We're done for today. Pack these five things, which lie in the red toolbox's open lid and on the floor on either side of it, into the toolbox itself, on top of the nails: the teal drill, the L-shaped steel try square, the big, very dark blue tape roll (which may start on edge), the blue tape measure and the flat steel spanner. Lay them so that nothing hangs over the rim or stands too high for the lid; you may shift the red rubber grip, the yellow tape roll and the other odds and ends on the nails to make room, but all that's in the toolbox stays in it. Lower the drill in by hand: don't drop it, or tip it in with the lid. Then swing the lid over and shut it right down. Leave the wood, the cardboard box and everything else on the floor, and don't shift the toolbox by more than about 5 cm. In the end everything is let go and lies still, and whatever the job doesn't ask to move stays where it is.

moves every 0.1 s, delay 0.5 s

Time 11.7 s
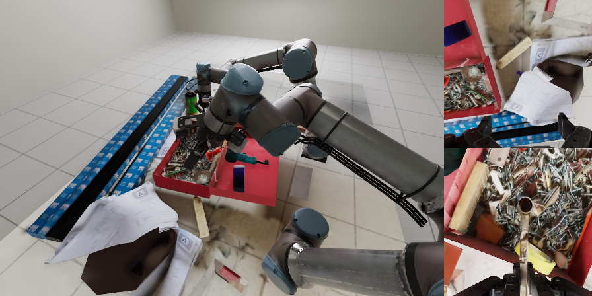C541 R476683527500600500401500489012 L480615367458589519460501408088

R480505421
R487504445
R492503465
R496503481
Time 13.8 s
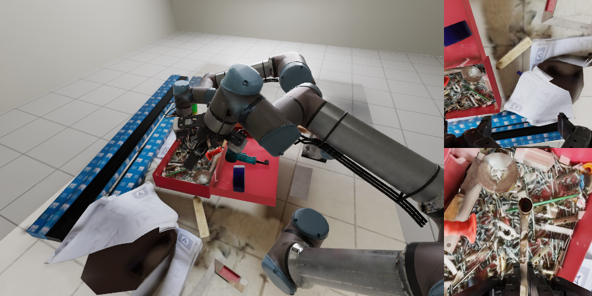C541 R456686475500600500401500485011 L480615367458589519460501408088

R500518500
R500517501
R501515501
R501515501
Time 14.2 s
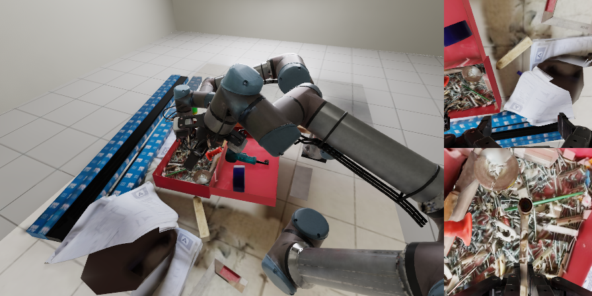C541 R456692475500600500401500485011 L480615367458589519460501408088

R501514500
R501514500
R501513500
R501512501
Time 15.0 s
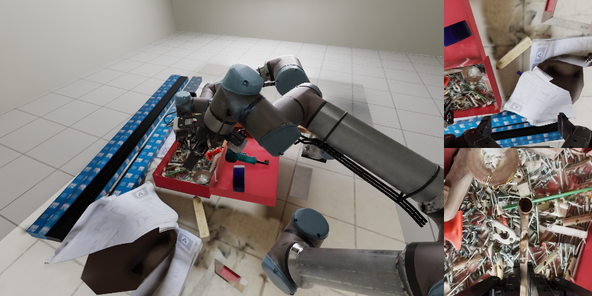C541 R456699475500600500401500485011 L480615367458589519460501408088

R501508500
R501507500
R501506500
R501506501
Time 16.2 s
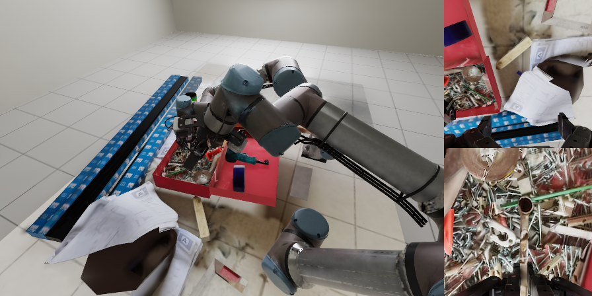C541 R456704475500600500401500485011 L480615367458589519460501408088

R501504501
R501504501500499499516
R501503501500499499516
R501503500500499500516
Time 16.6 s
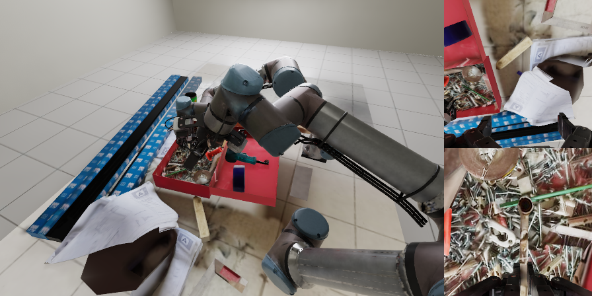C541 R456705475500600500401500485011 L480615367458589519460501408088

R500501500500500500516
R500501500500500500515
hold
hold
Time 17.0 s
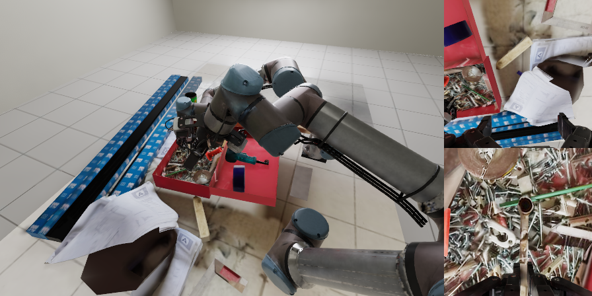C541 R456706475500600500401500485011 L480615367458589519460501408088

hold
hold
R501493504500503500500
R504476514500510500500
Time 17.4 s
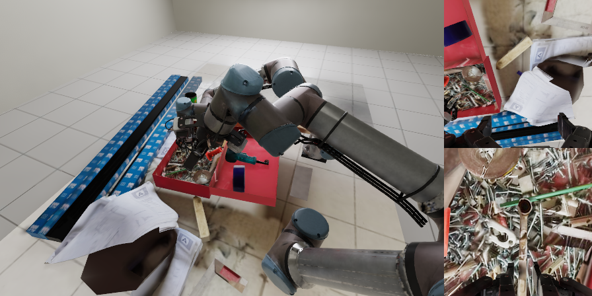C541 R456707475500600500401500485027 L480615367458589519460501408088

R510451527500521500500
R517422542500532501500
R525400552500542501500
R534388557500548501500
R529410545500539501500
R533412542500538500500
R532422536500534500500
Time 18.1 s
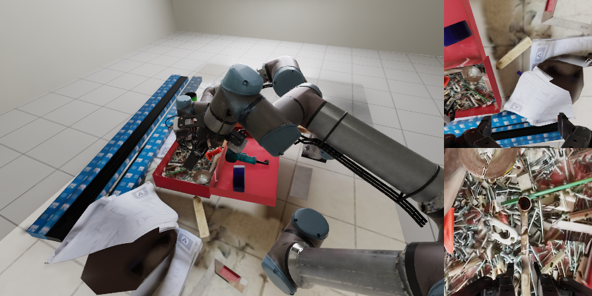C541 R457703478501600500400501492027 L480615367458589519460501408088

R529435530500528500500
R521453521500520501500
R514470513500512501500
R507483507500507501500
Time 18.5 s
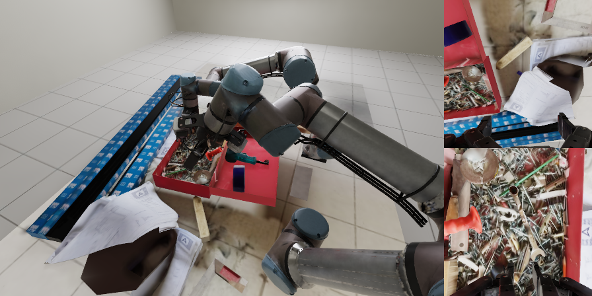C541 R464680490500600500404500527027 L480615367458589519460501408088

R504490504500503501500
R502494502
R501496501
R501497501
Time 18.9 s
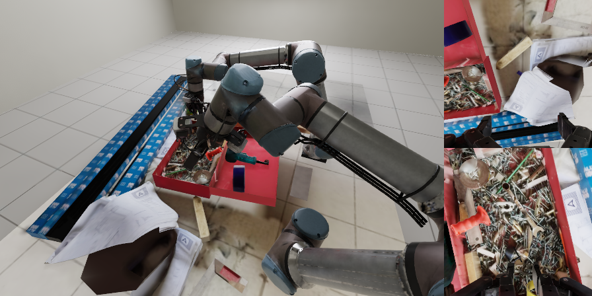C541 R470665497501600500413501549027 L480615367458589519460501408088

R501498500
R501498500
R501498500
hold
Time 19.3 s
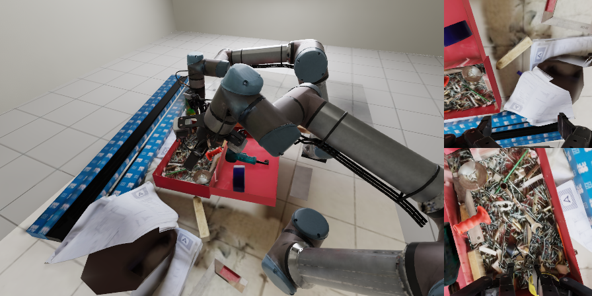C541 R472662499500600500415500552027 L480615367458589519460501408088

hold
R497507518500505500500
R490528565500518500500
R486557628500535500500
R487556620500532499500
R491544597500526500500
R501561631500534499500
R504548602500527500500
R517570647500539500500
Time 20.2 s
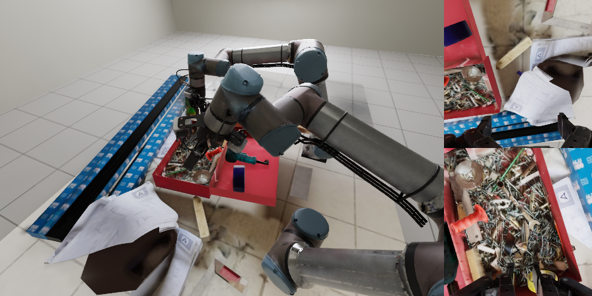C541 R471663504500600500418500557027 L480615367458589519460501408088

R516556616500531500500
R528567634500536500500
R523551600500526499500
R525546589500523499500
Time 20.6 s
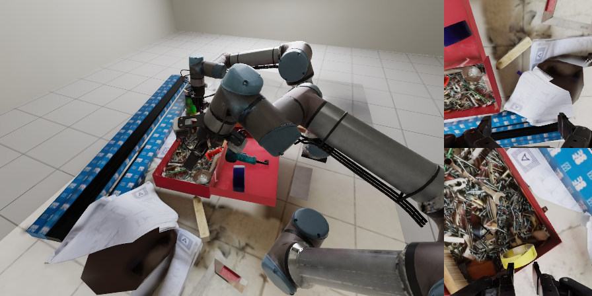C541 R469676532500600500436500576027 L480615367458589519460501408088

R518532560500516499500
R512521538500510500500
R507513522500506500500
R503507511
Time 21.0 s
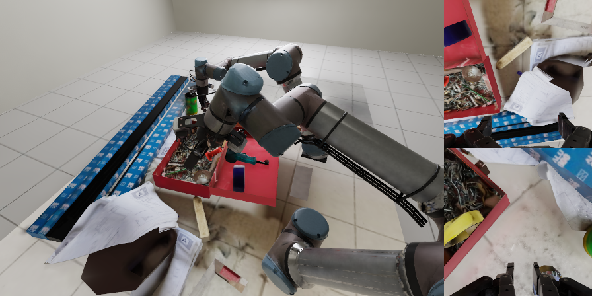C541 R473690562500600500459500591027 L480615367458589519460501408088

R501505505
R500504502
R500503501
R500503501
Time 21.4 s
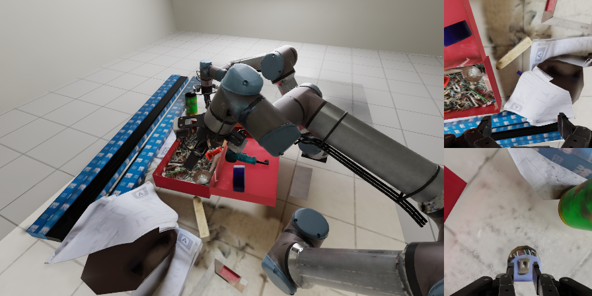C541 R478698579500600500474500597027 L480615367458589519460501408088

R500503501
hold
hold
hold
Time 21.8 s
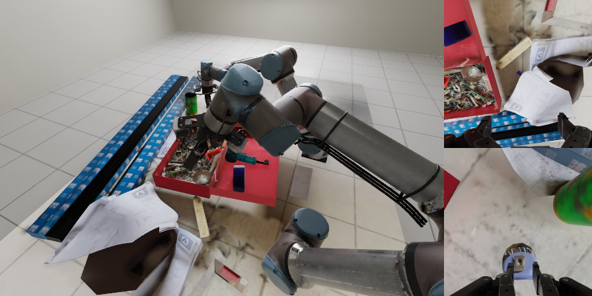C541 R478699581500600500476500597027 L480615367458589519460501408088

hold
hold
hold
hold
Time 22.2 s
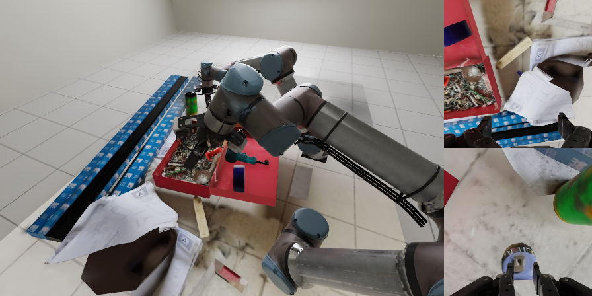C541 R478700581500600500476500597027 L480615367458589519460501408088

hold
R500501499500500500540
R500503498500500500540
R501505498500501500540
R501508497500501500540
R502510497500501500540
R502510497500501500537
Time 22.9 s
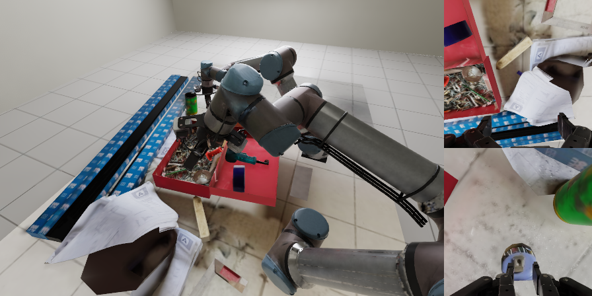C541 R478700581500600500476500597027 L480615367458589519460501408088

R502511497500501500521
R502511498500502500520
R502512498500502499517
R502512498500502499507
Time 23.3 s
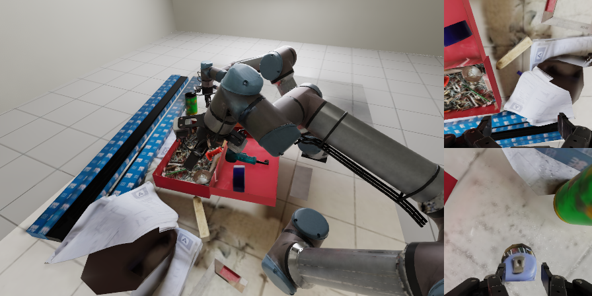C541 R478701581500600500476500597058 L480615367458589519460501408088

R502514498
R502515498
R502515498
R501515499
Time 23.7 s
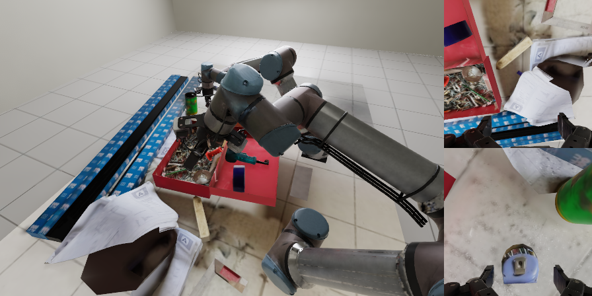C541 R479703580499600500477500597084 L480615367458589519460501408088

R501515499
R501514499
R501513499
R501513499
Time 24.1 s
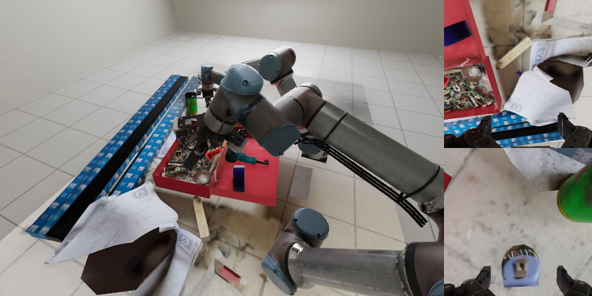C541 R479705580500600500478500598087 L480615367458589519460501408088

R501512499
R501511499
R501510499
R501509499
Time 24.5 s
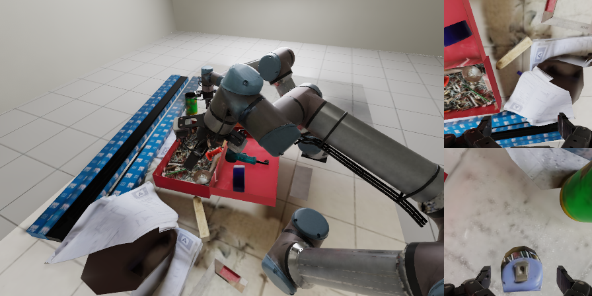C541 R479708580500600500479500598087 L480615367458589519460501408088

R501508499
R501507499
R501507499
R501507499
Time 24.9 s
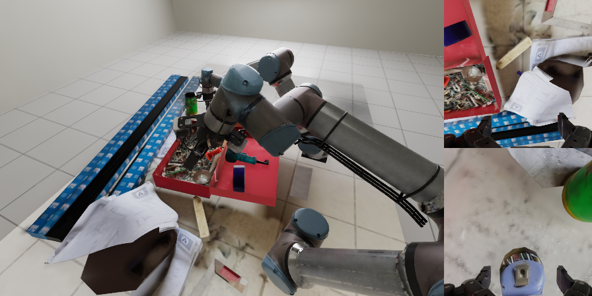C541 R479711580500600500479500598087 L480615367458589519460501408088

R501507499
R501506499
R501506499
R501506500
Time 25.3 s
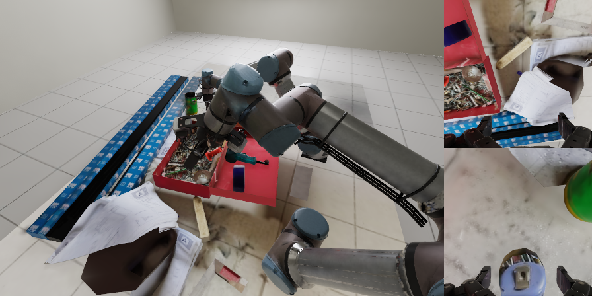C541 R479712580500600500479500598087 L480615367458589519460501408088

R501506500
R501506500
R501506499
R502506499
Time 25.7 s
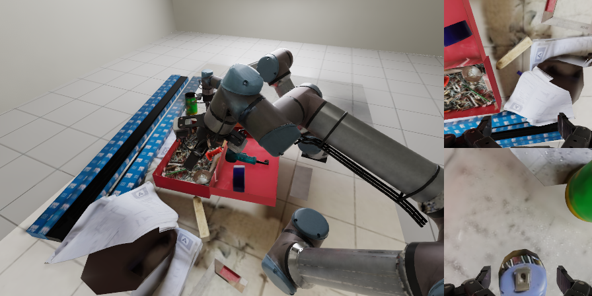C541 R479713580500600500479500598087 L480615367458589519460501408088

R502506499500500500460
R502505499500500500460
R501504500500500500460
R501503500
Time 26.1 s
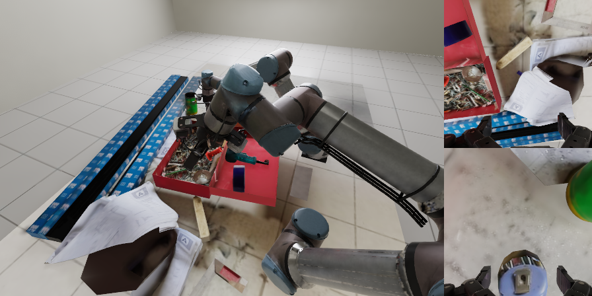C541 R479714580500600500479500598087 L480615367458589519460501408088

R501503500500500500460
R501502500500500500460
R501502499500500500460
R501502499500500500460
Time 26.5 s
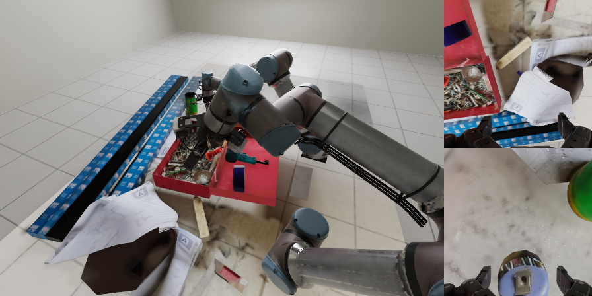C541 R479715580500600500478500598083 L480615367458589519460501408088

R501502499
R502502499
R502502499
R502502499
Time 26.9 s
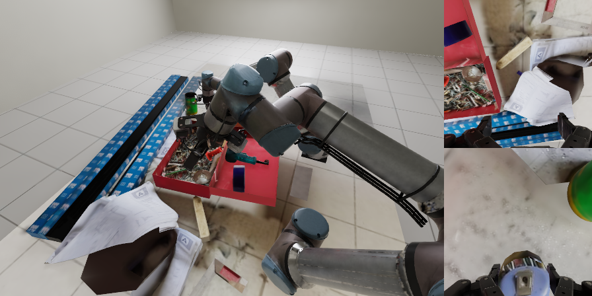C541 R479715580500600500478500598065 L480615367458589519460501408088

R502502499
R502502499
R502502499
R494490489
R477457462
R458411421
R459413427
R454378394
R468405416
R471382390
R482409415
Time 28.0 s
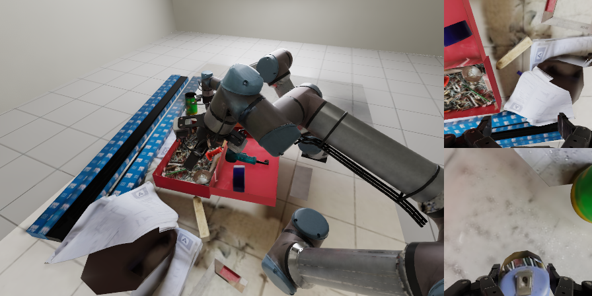C541 R477713577500600500478500598065 L480615367458589519460501408088

R488399402
R494424427
R498433434
R500454456
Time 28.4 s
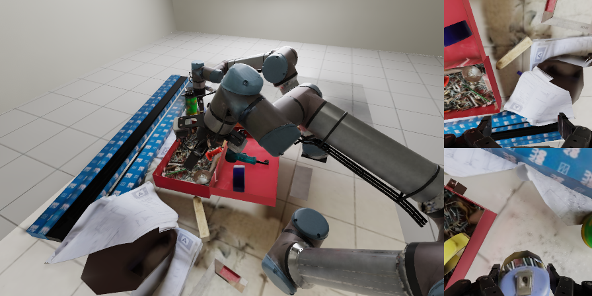C541 R466689556500600500478500598065 L480615367458589519460501408088

R501470472
R501482484
R501490492
R501494497
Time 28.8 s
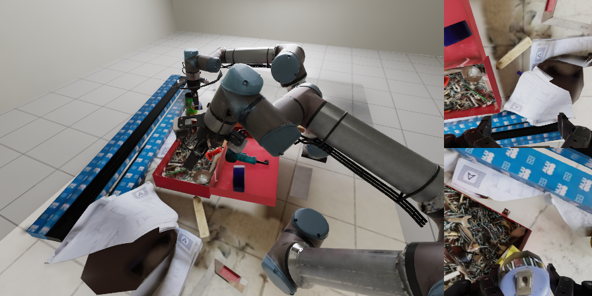C541 R462669536500600500478500598065 L480615367458589519460501408088

hold
R500501502
R500503503
R499504504
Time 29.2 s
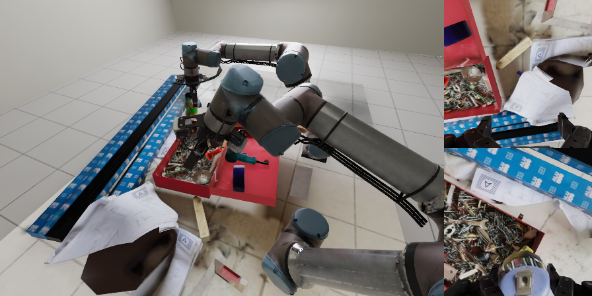C541 R462658525500600500478500598065 L480615367458589519460501408088

R499504504
R499504504
R500504504
R500504504
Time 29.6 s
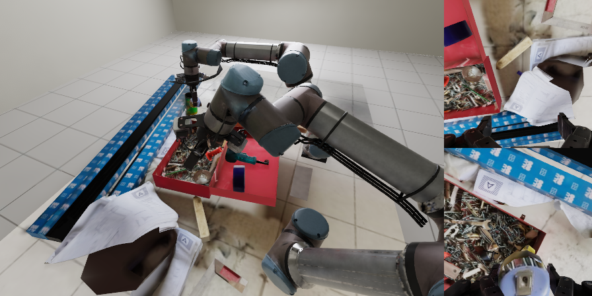C541 R462656524500600500478500598065 L480615367458589519460501408088

R500504504
R500504503
R498512484
R494531436
R497558370
R498553377
R501541402
R514552369
R514540398
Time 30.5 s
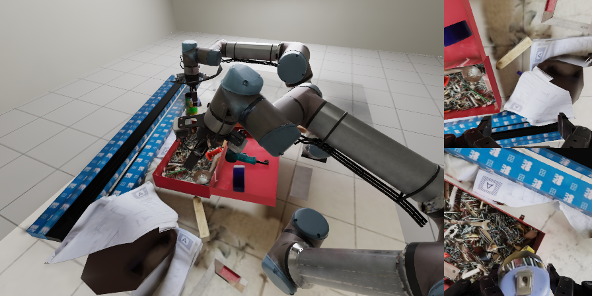C541 R462657524499600500478499598065 L480615367458589519460501408088

R531557358
R527543393
R540549380
R540542399
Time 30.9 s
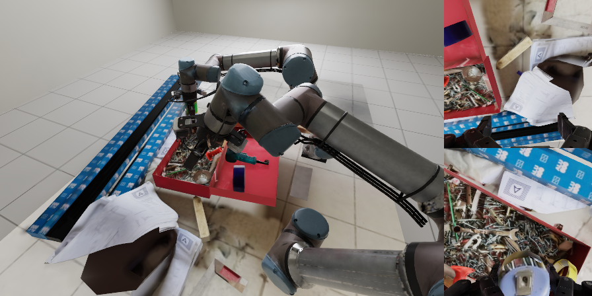C541 R461668500500600500478500598065 L480615367458589519460501408088

R531530427
R520518456
R509508481
R502501496
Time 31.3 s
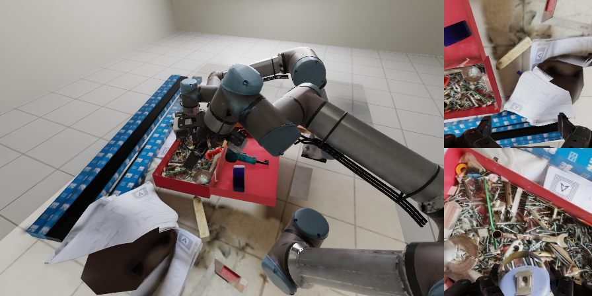C541 R467682465500600500478500598065 L480615367458589519460501408088

R498498504
R496496507
R496496508
R496496508
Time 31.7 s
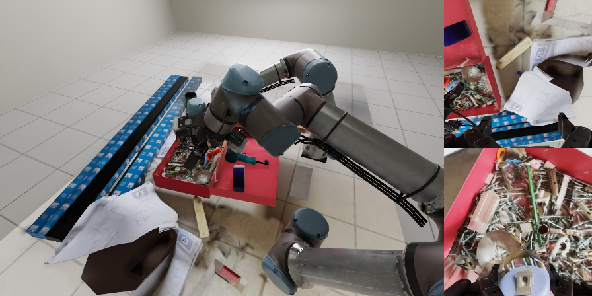C541 R475691443500600500478500598065 L480615367458589519460501408088

R496496509
R495496509
R495496509
R495495509
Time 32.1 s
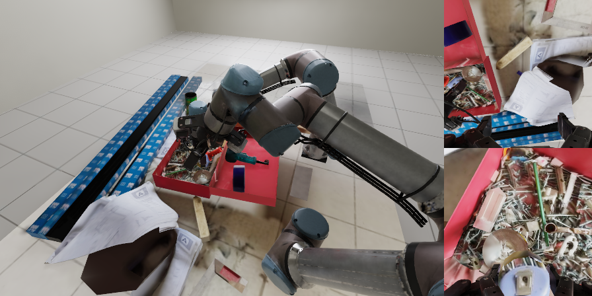C541 R477692441500600500478500598065 L480615367458589519460501408088

R495495509
R495495509
R495501509
R495506509
R495511509
R496515507
R497515507
R498514506
R498514506
R498513506
R498513506
R497513506
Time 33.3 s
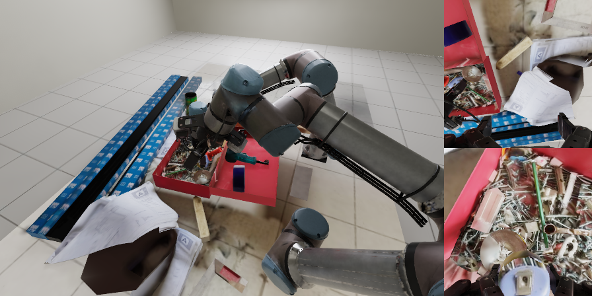C541 R476694442499600500478500598065 L480615367458589519460501408088

R497513506
R497512506
R498511506
R498510506
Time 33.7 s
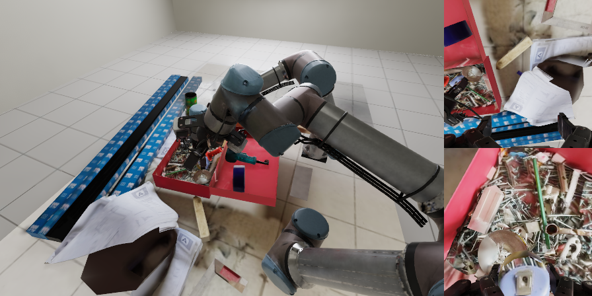C541 R476697442499600500478500598065 L480615367458589519460501408088

R498509506
R498508506
R497507506
R497507506
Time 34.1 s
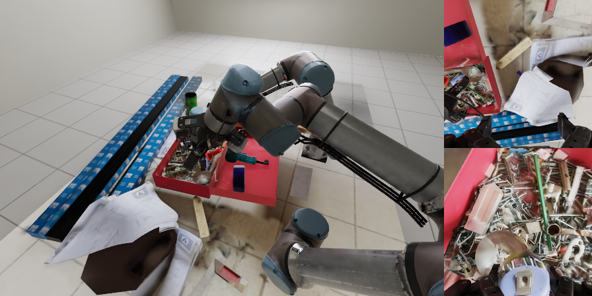C541 R476700442499600500478500598065 L480615367458589519460501408088

R497506506
R498505506
R498505506
R498505505
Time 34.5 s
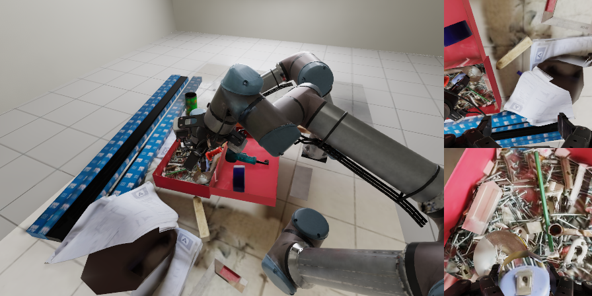C541 R476702442499600500478500598065 L480615367458589519460501408088

R498505505
R497505505
R497505505
R497505506
